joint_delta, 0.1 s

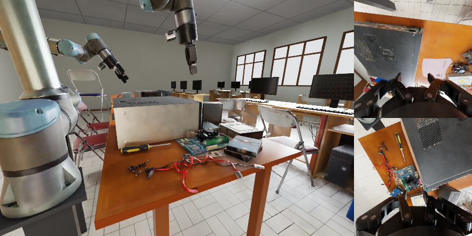R joints 76 -95 98 -105 -91 22, 521 -300 324, 20 -6 -98, 57 82 6, 52. L joints 59 -124 133 -135 -89 -25, 403 224 293, 51 -27 -82, 16 96 -22, 81. Camera 82 -757 271, 59 77 -24, 79 -61 0

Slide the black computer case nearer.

R537616412543497667501 L468547551368479476501
